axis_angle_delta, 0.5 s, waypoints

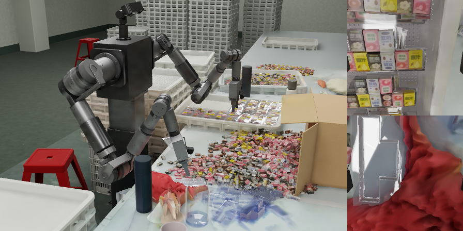R 416 -312 104, 27 8 -96, 45 -89 5, 80. L 462 417 137, 2 -3 -100, 1 -100 3, 80. Camera 862 -1677 857, -32 88 -34, 94 34 0

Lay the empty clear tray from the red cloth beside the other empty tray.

right position: 0.2 5.4 -0.3; rotation: 0.62 0.39 -0.69 4.4
left position: 0.0 0.0 0.0
